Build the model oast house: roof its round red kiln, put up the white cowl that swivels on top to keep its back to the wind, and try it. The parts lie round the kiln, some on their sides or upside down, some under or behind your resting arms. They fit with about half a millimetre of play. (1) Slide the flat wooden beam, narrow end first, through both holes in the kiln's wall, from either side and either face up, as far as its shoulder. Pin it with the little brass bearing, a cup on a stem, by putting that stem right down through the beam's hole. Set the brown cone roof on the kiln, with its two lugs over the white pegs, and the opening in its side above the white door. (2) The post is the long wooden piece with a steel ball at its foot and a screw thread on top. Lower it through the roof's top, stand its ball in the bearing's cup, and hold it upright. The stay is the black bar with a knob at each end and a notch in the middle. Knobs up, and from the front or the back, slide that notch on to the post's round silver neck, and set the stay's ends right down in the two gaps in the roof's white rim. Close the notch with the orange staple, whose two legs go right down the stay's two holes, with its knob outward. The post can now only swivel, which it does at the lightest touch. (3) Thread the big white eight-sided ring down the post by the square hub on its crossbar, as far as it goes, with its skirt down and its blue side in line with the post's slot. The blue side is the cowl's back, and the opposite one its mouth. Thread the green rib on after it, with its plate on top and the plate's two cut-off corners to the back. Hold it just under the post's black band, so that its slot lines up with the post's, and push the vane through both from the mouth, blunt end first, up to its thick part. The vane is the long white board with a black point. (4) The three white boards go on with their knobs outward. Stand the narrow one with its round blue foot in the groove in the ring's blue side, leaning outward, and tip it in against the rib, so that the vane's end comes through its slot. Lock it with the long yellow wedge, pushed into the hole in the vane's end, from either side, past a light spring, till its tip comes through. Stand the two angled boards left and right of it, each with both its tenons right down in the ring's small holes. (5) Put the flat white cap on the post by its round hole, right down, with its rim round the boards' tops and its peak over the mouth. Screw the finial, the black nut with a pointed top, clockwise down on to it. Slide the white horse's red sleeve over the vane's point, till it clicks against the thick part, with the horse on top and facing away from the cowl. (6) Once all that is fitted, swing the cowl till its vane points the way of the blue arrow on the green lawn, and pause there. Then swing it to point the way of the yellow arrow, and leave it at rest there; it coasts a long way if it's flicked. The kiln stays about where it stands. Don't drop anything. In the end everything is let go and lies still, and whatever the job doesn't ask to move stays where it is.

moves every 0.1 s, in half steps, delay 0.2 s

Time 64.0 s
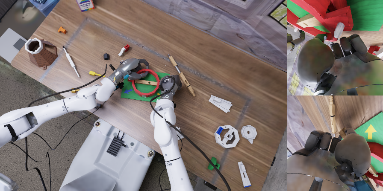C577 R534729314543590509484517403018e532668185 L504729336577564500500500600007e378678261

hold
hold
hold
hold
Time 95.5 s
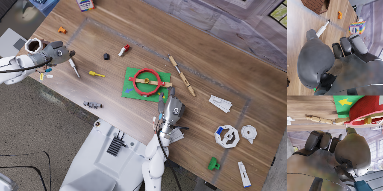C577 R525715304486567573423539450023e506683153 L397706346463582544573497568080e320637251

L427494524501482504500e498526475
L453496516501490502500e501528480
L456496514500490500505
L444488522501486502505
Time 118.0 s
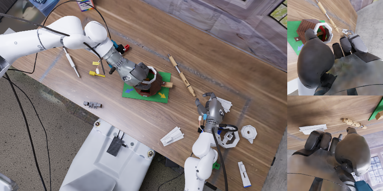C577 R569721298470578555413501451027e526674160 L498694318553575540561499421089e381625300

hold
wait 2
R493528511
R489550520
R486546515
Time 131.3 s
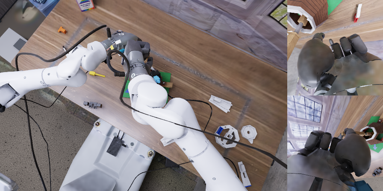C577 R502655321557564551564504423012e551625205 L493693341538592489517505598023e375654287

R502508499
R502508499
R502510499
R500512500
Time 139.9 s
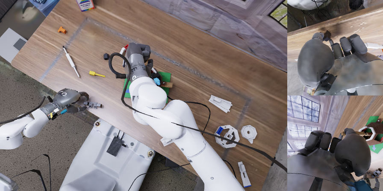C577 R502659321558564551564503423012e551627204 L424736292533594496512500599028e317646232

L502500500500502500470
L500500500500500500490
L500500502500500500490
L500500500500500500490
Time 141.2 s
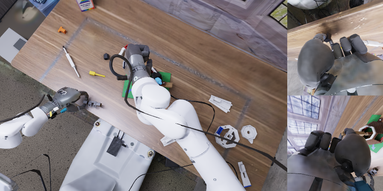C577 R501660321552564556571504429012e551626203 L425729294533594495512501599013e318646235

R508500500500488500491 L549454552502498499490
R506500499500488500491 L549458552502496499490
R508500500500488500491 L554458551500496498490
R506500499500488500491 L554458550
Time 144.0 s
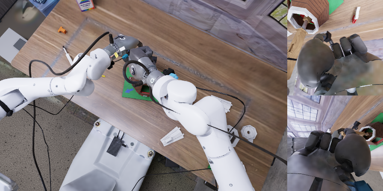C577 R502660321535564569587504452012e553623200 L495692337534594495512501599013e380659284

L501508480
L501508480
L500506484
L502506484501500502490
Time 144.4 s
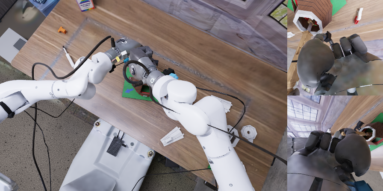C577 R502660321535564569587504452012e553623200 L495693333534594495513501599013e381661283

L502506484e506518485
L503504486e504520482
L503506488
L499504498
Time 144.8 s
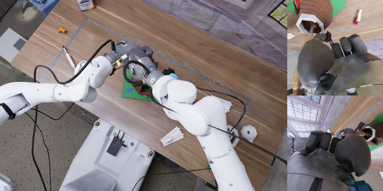C577 R502660321535564569587504452012e553623200 L495694331533594496513500599013e382662281

hold
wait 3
L504502493501502496490
L503504488502500492490
L501508486499500494490
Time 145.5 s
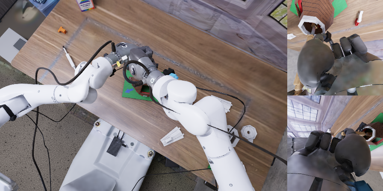C577 R502660321535564569587504452012e553623200 L495694331534594496513499599013e382664280

L501506488
L501500494
L501498494e504514484
L499498494e504518482
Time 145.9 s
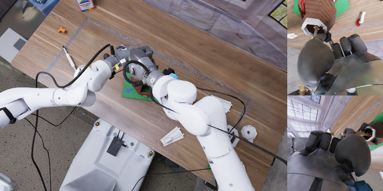C577 R502660321535564569587504452012e553623200 L495695329537593496513499599013e381667277

L499504487
L498502491
L500500492
L498500489
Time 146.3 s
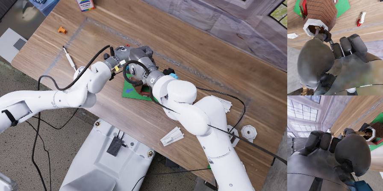C577 R502660321535564569587504452012e553623200 L495695327537593496513499599013e381668275

L497502485
L498504483e502516482
L500504484e503518478
L500504482
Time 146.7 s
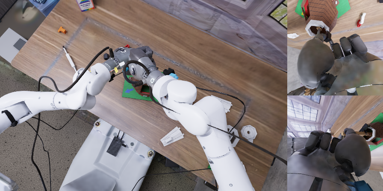C577 R502660321535564569587504452012e553623200 L495694325537593497513498599013e381669275

L500502484
L499500485
L500502490
L499502494e503510488
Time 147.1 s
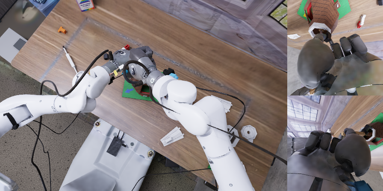C577 R502660321535564569587504452012e553623200 L495694323537593496513499599013e382671272

L501502496e503508488
L501504496
hold
hold
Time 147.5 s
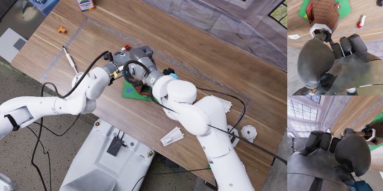C577 R502660321535564569587504452012e553623200 L495695322537593496513499599013e382672271

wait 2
L500502500500500502490
L500502500499500506490
L500502500
L501502502e509510488
L500506502e507516479
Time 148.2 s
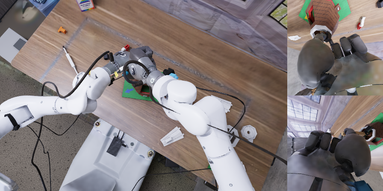C577 R502660321535564569587504452012e553623200 L495695322535594495513500599013e382672271

L500508500
L498510500
L500510502
L500510500
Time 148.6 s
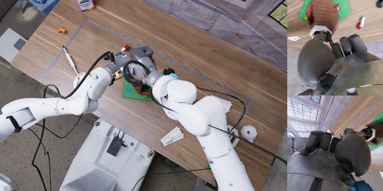C577 R502660321535564569587504452012e553623200 L495696322535594495513500599013e383673269

L500500500
hold
hold
hold
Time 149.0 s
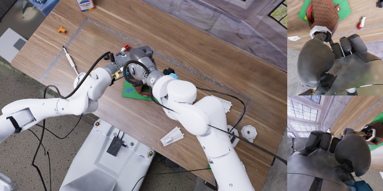C577 R502660321535564569587504451012e553623200 L495697322535594495513500599013e383673269

hold
L500498502
L500494502
L500494502
L500496502502500499490e502508490
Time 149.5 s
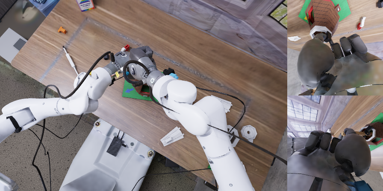C577 R502659321535564569587504452012e553623200 L495696322534594495513500599013e384673269

L500498502e501510486
L498502500
hold
L498502501
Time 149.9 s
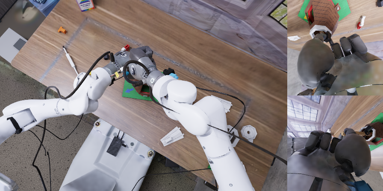C577 R502660321535564569587504452012e553623200 L495696322535594496513499599013e384674268

L497504503
L498506501
L498506501e505510487
L498508501e506510485
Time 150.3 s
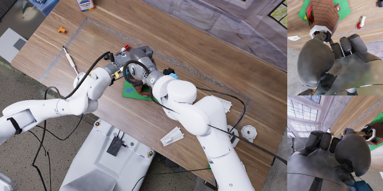C577 R502660321535564569587504452012e553623200 L495696322535594496513499599013e384675267

L498510501
L500500500
hold
hold
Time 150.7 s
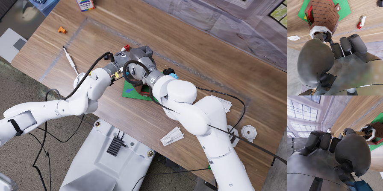C577 R502660321535564569587504452012e553623200 L495697322535593496513499599013e384675266

hold
L500500500
hold
L500502500
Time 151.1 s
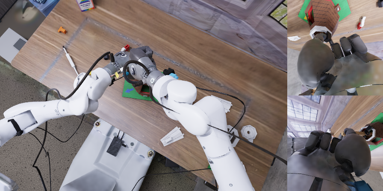C577 R502660321535564569587504452012e553623200 L495697322535594496513499599013e384675266

L498502501
L500502502
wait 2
L502502500
L500504500
L500506500
L500506498
L499506498
L500506498
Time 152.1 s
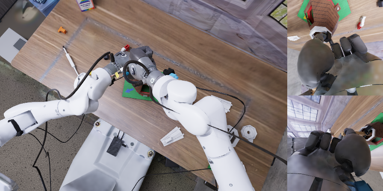C577 R502660321535564569587504452012e553623200 L495697322535594496513499599013e384676266

L500506500
L500506500
L500500500
hold
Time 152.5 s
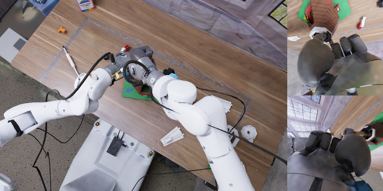C577 R502660321535564569587504452012e553623200 L495698322535594496513499599013e384676266

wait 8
L500502498
hold
L500504500
L500504500
L500500500
hold
L498498500
hold
hold
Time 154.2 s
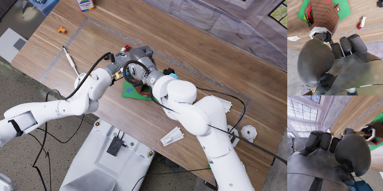C577 R502660321535564569587504452012e553623200 L495698322535594496513499599013e384676266

L500498500500500500517
L500498500500500500517
L500498502500500500511
hold
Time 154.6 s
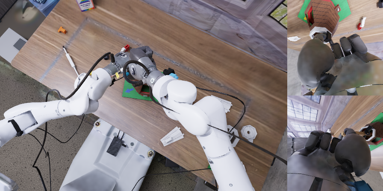C577 R502660321535564569587504452012e553623200 L495698322535594496513500599023e384676266

hold
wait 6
L492478500
L484456500
L464454521505500503500
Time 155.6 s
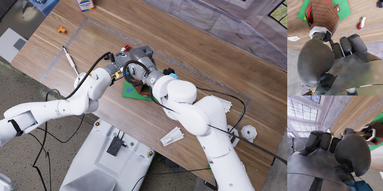C577 R502660321535564569587504452012e553623200 L494697322534594495514501599024e383675267

L447470535506502508500
L449484535504502509500
L448498537506502512500
L446510539505502515500
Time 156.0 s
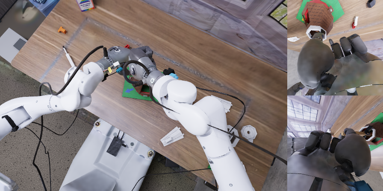C577 R502660321535564569587504452012e553623200 L486691326530595497515499599024e378671271

L439518543504502517500
L458510531504502511500
L457510533506502512500e466476515
L450518538505502513500e461472518
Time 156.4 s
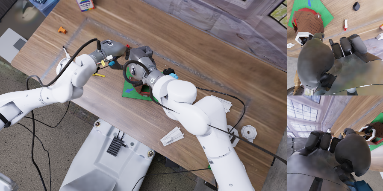C577 R502660321535564569587504452012e553623200 L476693333521598499517498599024e371667274

L438518547508502518500
L458512531506502512500
L458512531504502511500
L451518536505504515500
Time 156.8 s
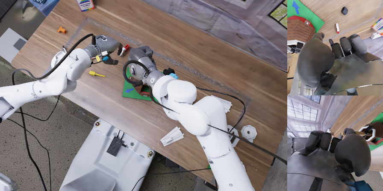C577 R502660321535564569587504452012e553623200 L466696340511599502520496598024e364663277

L438522545506502518500
L458514531506502512500
L458514531505502513500
L449520535504504517500
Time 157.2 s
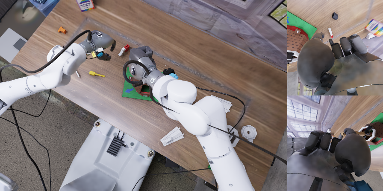C577 R502660321535564569587504452012e553623200 L457699347502600505522495597024e359659278

L438522545504502519500
L458514531504502511500
L460514530506502512500
L451520536507504516500
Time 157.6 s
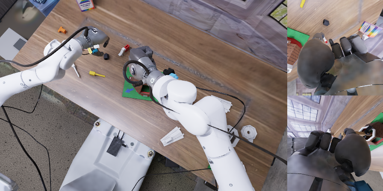C577 R502660321535564569587504452012e553623200 L448702353492599507525495597024e356656278

L439526543506504520500
L458516529503502513500
L459516527503502513500
L453520534504504517500
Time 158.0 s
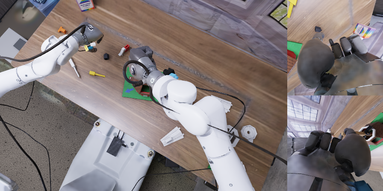C577 R502660321535564569587504452012e553623200 L439706360481598511528494596024e353653279

L439526543505504522500
L460516530505502513500
L461518528505502513505
L453522534506504518505
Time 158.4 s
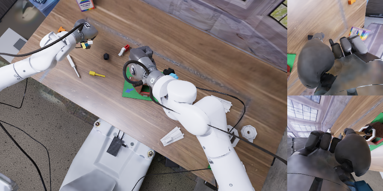C577 R502660321535564569587504452012e553623200 L429709367471595515531495595024e351650280

L439528541505504522500
L459518527503504513500
L460518530505504515500
L453522536506504520500
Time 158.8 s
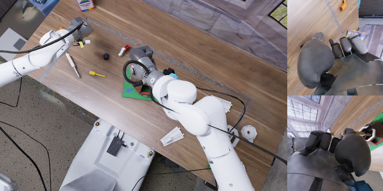C577 R502660321535564569587504452012e553623200 L421713373461590519534495594028e351649281

L442528540505504522500
L461520526503502513500
L461520528505502515500
L455524535506506520500
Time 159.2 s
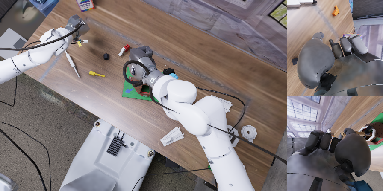C577 R502660321535564569587504452012e553623200 L411717380451584523537497593028e351648282

L449528535506506520500
L461522526503504515500
L471520520503502513500
L477516519503502513500
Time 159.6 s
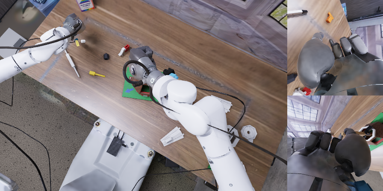C577 R502660321535564569587504452012e553623200 L402721387441576528541498591028e353648283

L478518515502504511500
L483514512502504509500
L485512511502502509500
L490510508503502507500
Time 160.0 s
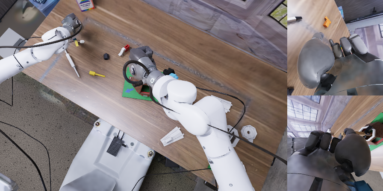C577 R502660321535564569587504452012e553623200 L398723390437571531542499591028e354648283

L492510508
L490510508501502504500
L490508508501502506500
L495508505501502506500
